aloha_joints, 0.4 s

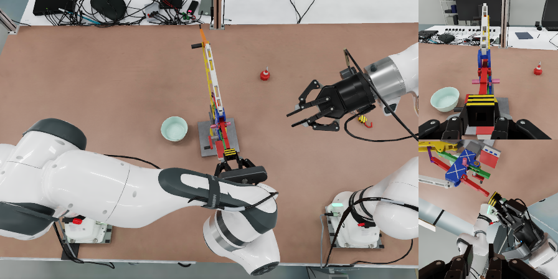R joints 49 -60 -8 -155 46 120 81, 168 -188 486, -17 80 -58, -83 -43 -35, 26. L joints -88 22 -16 -104 60 85 -131, 131 -36 292, 88 18 -43, 19 -98 -2, 35. Camera -124 9 1060, 38 3 -93, 2 -100 -3
[-1.531, 0.379, -0.279, -1.810, 1.050, 1.488, -2.290, 0.39, 0.847, -1.054, -0.146, -2.714, 0.794, 2.096, 1.413, 0.29]

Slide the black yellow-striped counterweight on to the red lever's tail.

[-1.528, 0.383, -0.279, -1.805, 1.047, 1.487, -2.288, 0.00, 0.847, -1.054, -0.146, -2.714, 0.794, 2.096, 1.413, 0.29]
